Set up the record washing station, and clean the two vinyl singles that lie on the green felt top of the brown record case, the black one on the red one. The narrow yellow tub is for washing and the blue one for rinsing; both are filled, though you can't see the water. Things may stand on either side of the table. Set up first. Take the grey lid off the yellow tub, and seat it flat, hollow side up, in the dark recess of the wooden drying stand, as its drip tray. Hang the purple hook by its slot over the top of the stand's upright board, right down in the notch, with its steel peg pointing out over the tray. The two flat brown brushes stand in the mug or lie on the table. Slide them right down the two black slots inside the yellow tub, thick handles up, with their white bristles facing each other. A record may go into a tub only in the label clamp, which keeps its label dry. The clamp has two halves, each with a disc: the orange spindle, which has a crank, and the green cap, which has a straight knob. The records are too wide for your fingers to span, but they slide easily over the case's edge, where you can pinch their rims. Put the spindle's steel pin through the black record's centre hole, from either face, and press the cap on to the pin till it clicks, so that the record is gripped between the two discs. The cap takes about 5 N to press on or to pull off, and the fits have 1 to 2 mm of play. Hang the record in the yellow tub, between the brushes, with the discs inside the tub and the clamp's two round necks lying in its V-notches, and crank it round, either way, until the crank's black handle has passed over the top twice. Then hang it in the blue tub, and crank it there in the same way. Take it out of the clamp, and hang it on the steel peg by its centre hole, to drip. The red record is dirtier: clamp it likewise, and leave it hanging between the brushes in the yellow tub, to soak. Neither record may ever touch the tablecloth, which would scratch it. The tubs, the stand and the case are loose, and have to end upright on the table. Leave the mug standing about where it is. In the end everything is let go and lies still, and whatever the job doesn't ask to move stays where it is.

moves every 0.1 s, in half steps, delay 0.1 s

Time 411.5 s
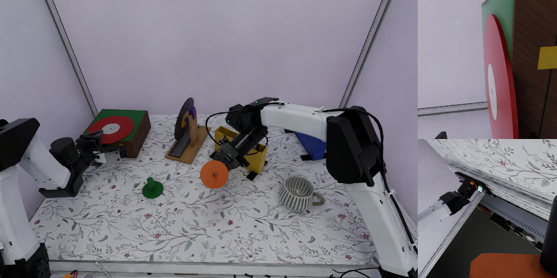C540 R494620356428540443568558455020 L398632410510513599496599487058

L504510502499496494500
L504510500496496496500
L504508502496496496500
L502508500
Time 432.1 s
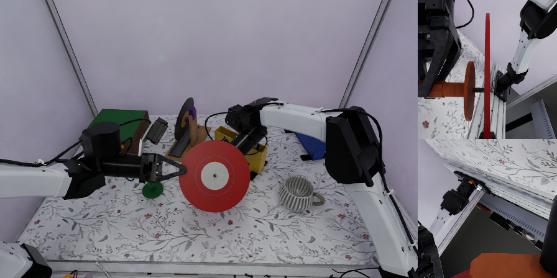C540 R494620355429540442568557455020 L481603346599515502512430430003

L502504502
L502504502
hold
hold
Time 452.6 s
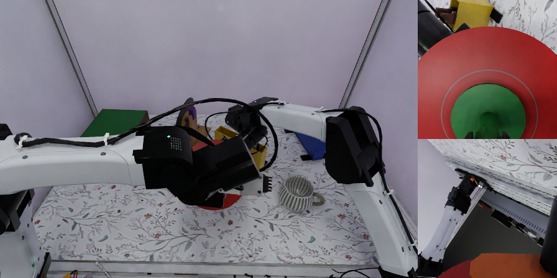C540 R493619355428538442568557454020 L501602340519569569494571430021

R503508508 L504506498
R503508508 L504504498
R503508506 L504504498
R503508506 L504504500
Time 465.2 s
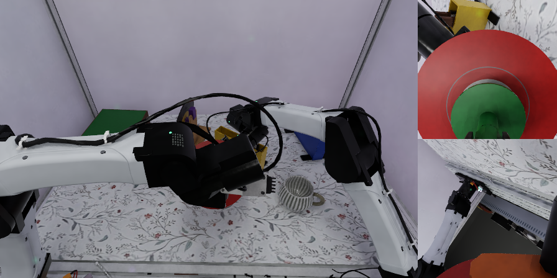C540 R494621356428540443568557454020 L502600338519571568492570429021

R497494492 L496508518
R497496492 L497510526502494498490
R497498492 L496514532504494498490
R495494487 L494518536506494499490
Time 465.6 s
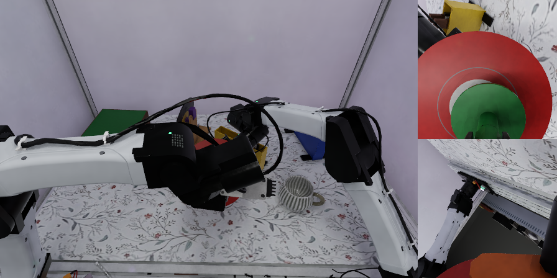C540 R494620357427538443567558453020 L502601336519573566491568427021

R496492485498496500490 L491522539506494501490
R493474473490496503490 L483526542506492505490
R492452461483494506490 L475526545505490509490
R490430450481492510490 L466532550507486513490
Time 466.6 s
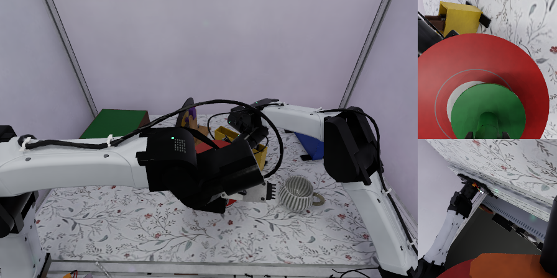C540 R494622358427539444567559454020 L502603337520573566490568427021

R484390426470490519490 L444556564505482529490
R487402436472492515490 L451548557505484523490
R490414447476494513490 L460540552506486519490
R491426453481494510490 L464534548506486517490
R493436459483494508490 L471528545507488513490
R494444465485496506490 L473522541507488509490
R493452469487496505490 L477518540505490507490
R493452469487496505490 L477518540505490507490
R495458473490496503490 L480514538506490505490
R495464475492498503490 L484510536506490503490
R497466477492498501490 L484510534506490503490
R496470479494498501490 L486506535506490501490
R496474481 L488504533506492501490
R498478484496498500490 L490502531506492499490
R498480486 L491500529506492499490
R497482488 L493500529506492499490
R497482488498498498490 L493500529506492497490
R497482488 L493500529506492497490
R497482488 L493500529506492497490
R497482488 L493500529506492497490
R497482488 L493498529506492497490
R497484488 L493500529506492497490
R498482486 L493498527506492499490
R496482483 L491498523506494499490
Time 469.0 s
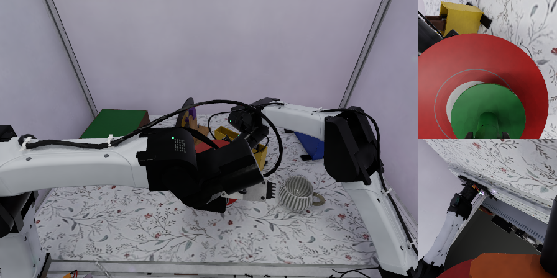C540 R495622359427540445567559454020 L503603337520572566491568427021

R496484481494498499490 L492498521506494501490
R496484481494498501490 L492498521506494501490
R494486481494498501490 L492500521506494503490
R494486483494498501490 L492500521506494503490
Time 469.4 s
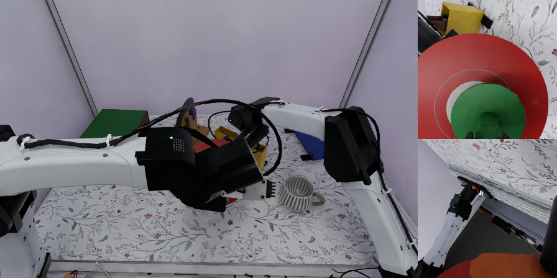C540 R495622359427540445567558454020 L503603337521572566492568428021

R494486483494498501490 L492500521506494503490
R496486483494498501490 L492500521506494503490
R494486483 L492500521506494503490
R494486483 L492500521506494503490
R494486483 L492500521506494503490
R494486483 L492500521506494503490
R494486483 L492500521506494503490
R494486483 L492500521506494503490
R494486483 L490492513506494503490
R494486483 L487486507504492504490
R494486485 L490478499504492504490
R494486485 L491470491504492504490
R497488492501498506490 L497468488506494503490
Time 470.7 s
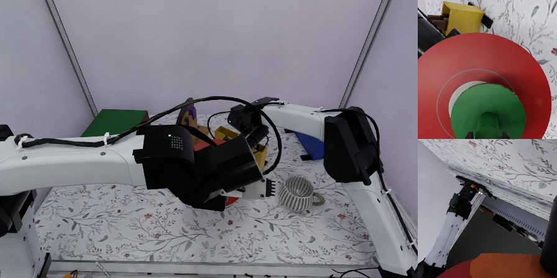C540 R494622357428540443568555452020 L502601337521573565492568427021

R502492504505500507490 L502472486506494503490
R504496515507502505490 L502476486508494503490
R508500519510502503490 L504476486508496503490
R508504519510502501490 L502478486506496503490
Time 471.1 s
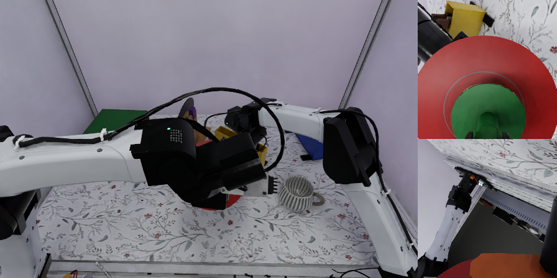C540 R493619354429536440568555452020 L502598335519573566493568427021

R508508519510502501490 L500480486506496503490
R508510519508504499490 L499480488506498501490
R506512519506504499490 L499482488506498501490
R504514515506502499490 L501482490506498499490
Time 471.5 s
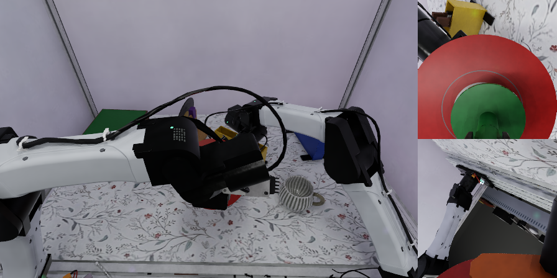C540 R493618354428536441567557453020 L502598335518573566493568427021

R503514510 L501482492506498499490
R503514508 L503482492506498499490
R503514508 L505480493506500497490
R501514506 L507480493506500497490
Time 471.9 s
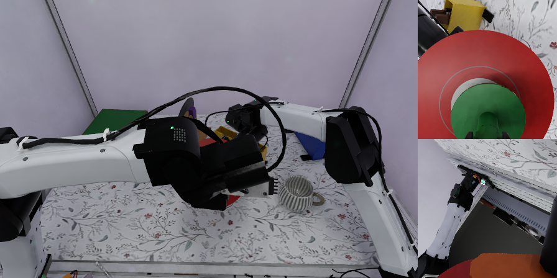C540 R493618355428536441567558453020 L502598335516573566492568427021

R502514504 L505484493504500496490
R502514502 L502488496
R500514502 L500496500
R500512502
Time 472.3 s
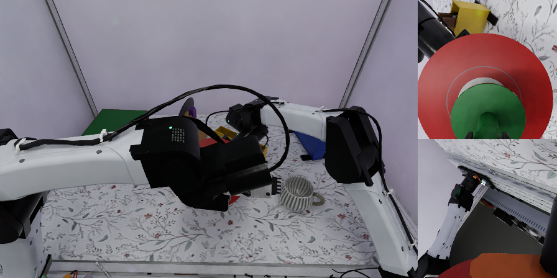C540 R494618355427536442567558453020 L502595334518571568494570429021

R500512502
R500510502
R500508502
R500506502
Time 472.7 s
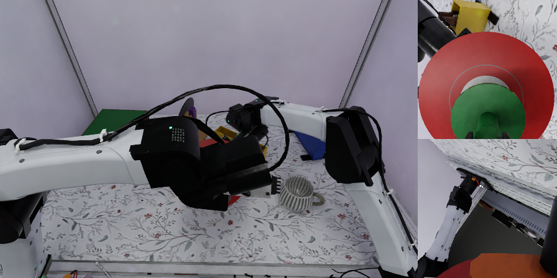C540 R494619355428538442567558454020 L502595334517571568494570429021

R498506500
R498506502
R498506502
R498504500
R498504500
hold
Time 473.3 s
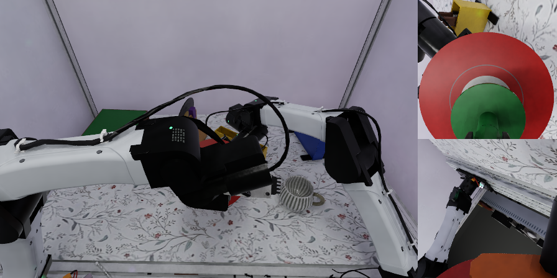C540 R494619355428538442568558454020 L502595334517571568494570429021

hold
hold
hold
hold
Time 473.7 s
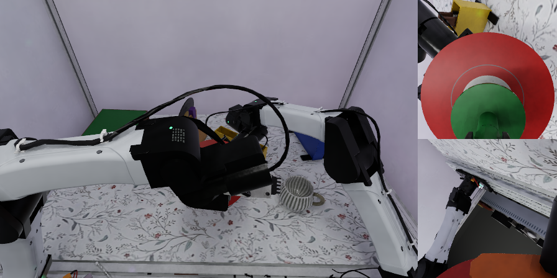C540 R494620355428538442568558454020 L502595334517571568494570429021

hold
L499506508
L498510514502500500490
L498516518
L498520518
L498514514
L499502508
L499496506
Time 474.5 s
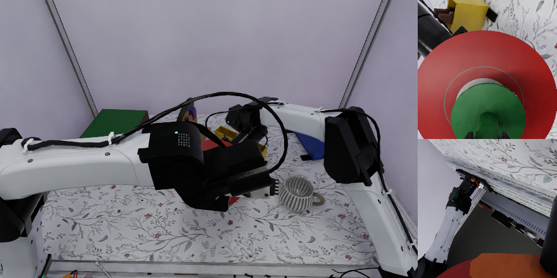C540 R494620356428538442568558454020 L502599336516571568493570429021

L497498506
L495502507
L495502509
L495500511
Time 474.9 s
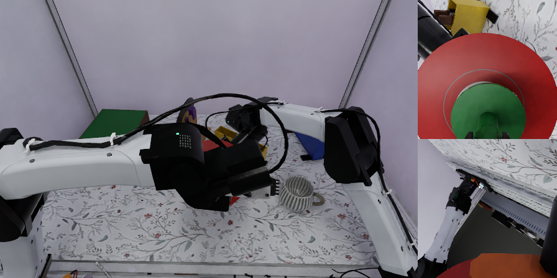C540 R494620356428538442567558454020 L503600336516571569493570429021

L492500515
L490500517
L488498513
R499494494 L487494511
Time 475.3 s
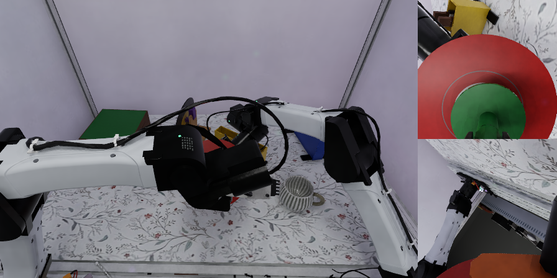C540 R494621357428539443567558454020 L503601337516571569493570429021

R499492492 L487492509
R499492492 L487492509
R499492492 L487492509
R499492492 L487492509
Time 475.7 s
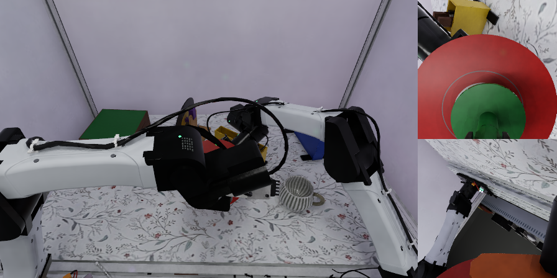C540 R494621357428539443567558454020 L503601337517571569493571430021

R499492492 L487492507
R499492492 L489492507
R499492494 L491496505
R499494494
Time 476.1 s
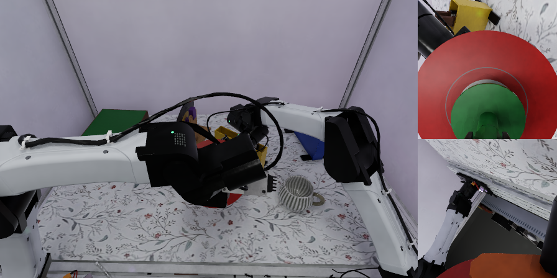C540 R494621357428539443567557454020 L502600339518571568494570429021

R498496498 L499502494
L501498492
R501500506 L501498492
R501500506 L498498496
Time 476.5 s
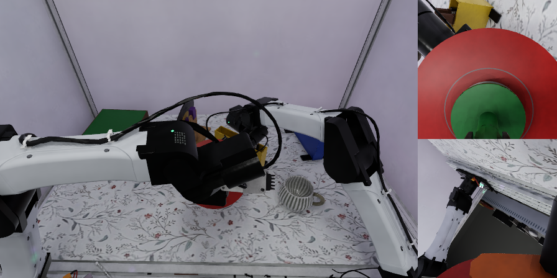C540 R494620356428537442568557453020 L502600340517571568494570429021

R501500506 L498498496
R501500506 L498498496
R501500506 L498498496
R502500504 L498498496
R502500504
R502500504
hold
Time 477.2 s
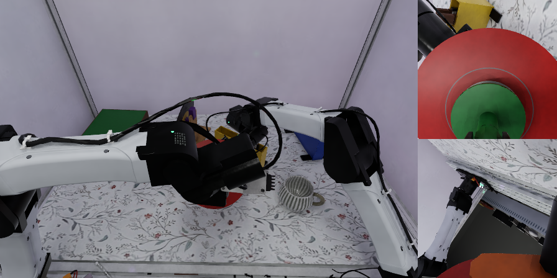C540 R494620356428537442568557453020 L502600339517570569494571429021

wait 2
L500504504
L499510510
R500496498500500500490 L498514514
R499492492498500500490 L496520520
R496476481492498503490 L489528523500498504490
R495460471487498507490 L485534524499496508490
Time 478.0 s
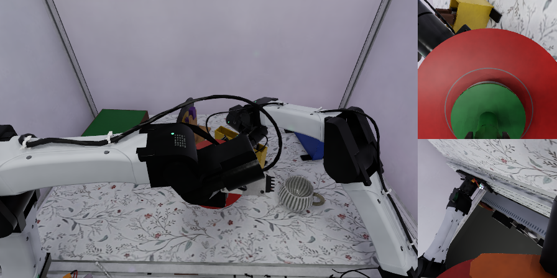C540 R494620356428538442567558454020 L501601340518570569493571430021

R494442461481496510490 L477540528498494514490
R493426453476494513490 L471546529498492520490
R492414445472494515490 L464554534497492524490
R489402436470492519490 L457562539497490528490
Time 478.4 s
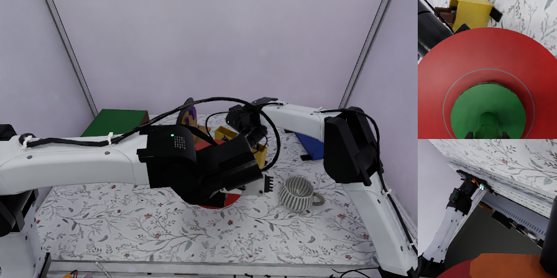C540 R494620356428538442567557454020 L501602340517570570493571430021

R488406442474494519490 L460560536497490528490
R490408445472494517490 L462558534497490526490
R492408445472494517490 L462558534497490526490
R492410445472494517490 L462558534497490526490
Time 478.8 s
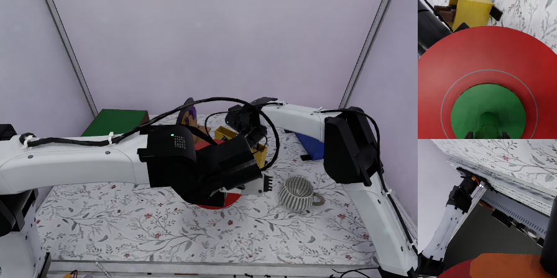C540 R493619355428537441567558454020 L501602341517570570493571430021

R495422455474496513490 L469550527498492522490
R498434466479498512490 L476542519498494518490
R499446474483498510490 L482536516498496516490
R500458480485500506490 L486530515497498512490
R502466484487500505490 L491526511497498510490
R501474488490500503490 L493522509497498508490
R501476490490500503490 L493522507497498508490
R503480492492500503490 L495520506497500506490
R502484496494502501490 L497516506
R504488498494502501490 L500514504498500504490
R504492500496502500490 L502512502
R504496502 L502510502498502502490
R504500504498502498490 L502508504
R505502507 L504506504498500500490
R505502507 L504506504
R505502507 L504506504
R505500507 L504506504
R505500507 L504506504
R504500504 L504506504
R504502504 L504506502
L504506500
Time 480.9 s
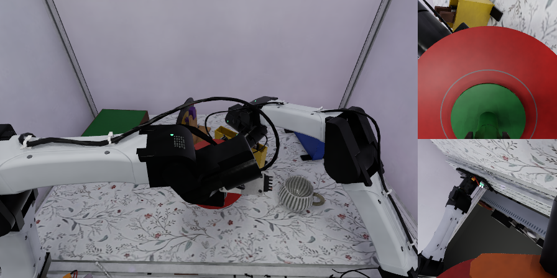C540 R493619355428538442568558455020 L501602341517570570493571430021

L504506498
L504506498
L504506500
L504506498
L504506500
L504506500
L502506500
L502504500
L502506500498500500536
L502504500498500500536
L502504500498500500532
R498504502
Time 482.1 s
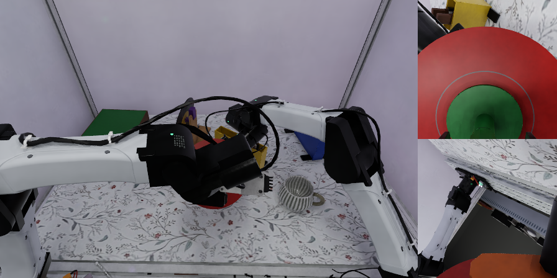C540 R494619355429538441568557454020 L501602340518571568493570429054

R498504502
R498506502
R498506502
R498506502 L496500502504498502500
R498506500 L488502501502496504500
R500506500 L482482484502496504500
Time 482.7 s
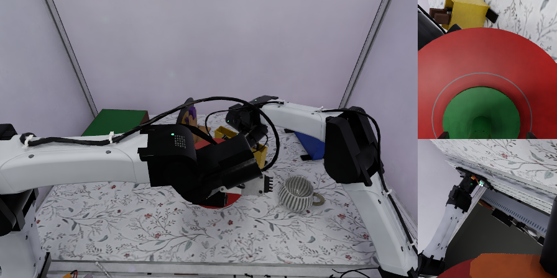C540 R494618355428538441568557454020 L501603340518572568493569428055

R500506500 L476462465502496504500
R502506500 L482440450502498498500
R502506498 L493420439505500493500
R502506498 L495436457505498493500
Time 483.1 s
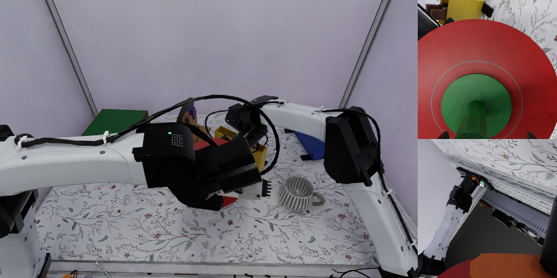C540 R493619355428538441568558454020 L500598334517572567490569428055

R500504498 L488458481505494494500
L486480498504492498500
L490488503504492498500
L493486505504494496500
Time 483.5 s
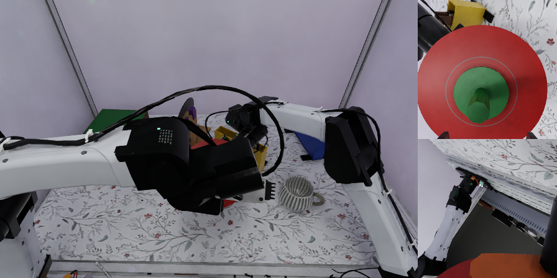C540 R494619355428538441568557454020 L499595331518572567490569428055

L496486504505494494500
L498484504503496494500
L500486502503496494500
L500488500
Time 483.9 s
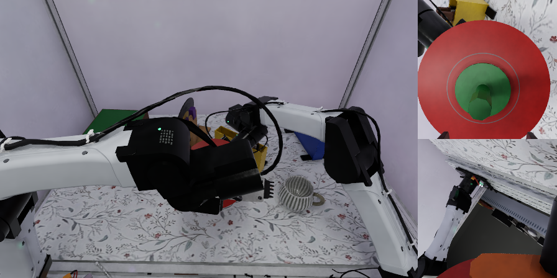C540 R494619355428538441568557454020 L499594332517571568492570429055

L500492500
hold
hold
hold
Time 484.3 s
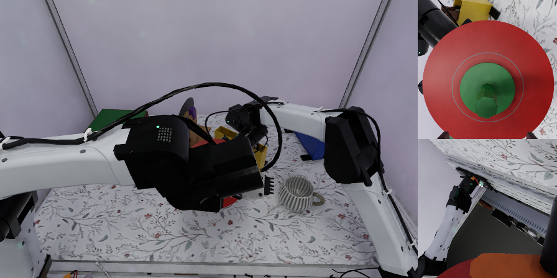C540 R494619355428538441568557454020 L499593332517570569494571429055

L475472493498520498500
L449444490498538496500
R500504502506500503490 L418430497499554494500
R502506502510498503490 L403416507498564486500
R503486510537490514490 L398432529498568484500
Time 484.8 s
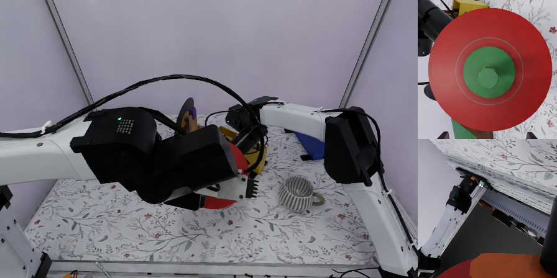C540 R494619355428538441568557454020 L490587331526571566484570431055

R508464515564484523490 L404460543500572486500
R510442521589478532490 L420486547503572490500
R513422530607476536490 L434494545505574493500
R514406534618474540490 L450492537505572491500
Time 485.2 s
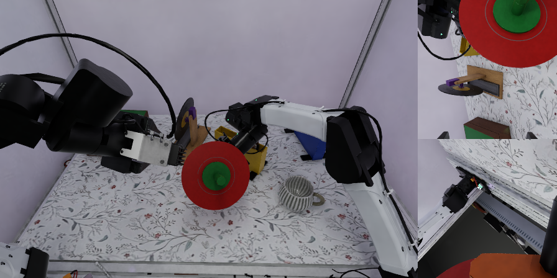C540 R494618356428541444564570469020 L467578341544569558476571434055

R514402540624474540490 L458490531505570491500
R513416544625474536490 L469492527505562491500
R512432550623474532490 L477494524505554491500
R514452556622474526490 L499496506505544491500
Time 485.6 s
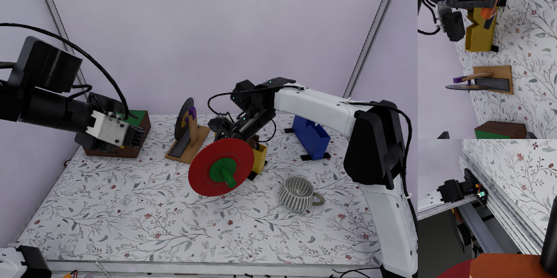C540 R495606358425550457549586515020 L453576351553567551468572439055

R513464560623474520490 L515498490503538492500
R515470566623474516490 L528500481501530492500
R517470566625472512490 L526502483501524494500
R518468571628472509490 L521504488499518494500
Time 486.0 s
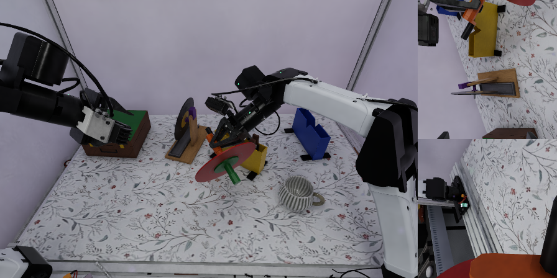C540 R496602364423558474531570564020 L451575353560565547463574444055

R520466575628472507490 L519504490499516494500
R519462579629472503490 L517504492498514496500
R521460581631472499490 L513506495498510496500
R522458585631472495490 L510506499498506498500
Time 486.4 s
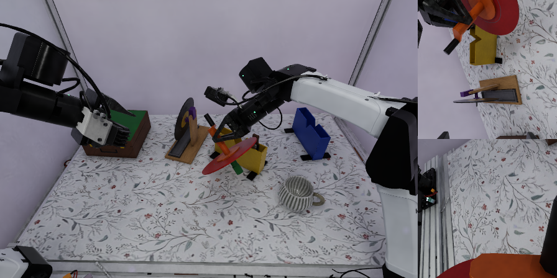C540 R498601370423563491516533593020 L453575351564564543461575446055

R524456585632472491490 L506506503
R526448590632474487490 L504504504
R530446590633474483490 L500500504
R532442590631476479490
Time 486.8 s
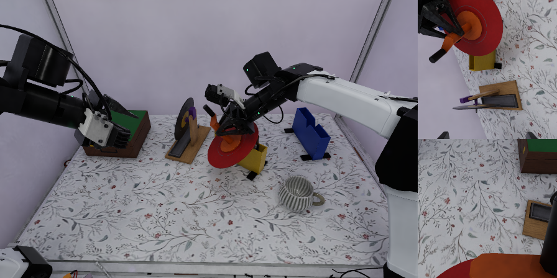C540 R500601377424565507501492600020 L454576351565564541460574446055

R534438590630478475490
R536434591626480472490
R538432589620484469490
R539430585612488469490
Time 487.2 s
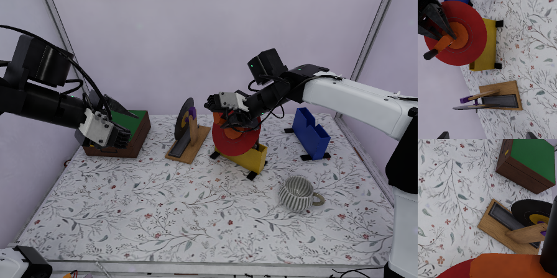C540 R503600384428565524483449584020 L454576351565564541460574446055

R539430579604490470490
R536430571592496474490
R533432564581498479490
R529432560570502486490
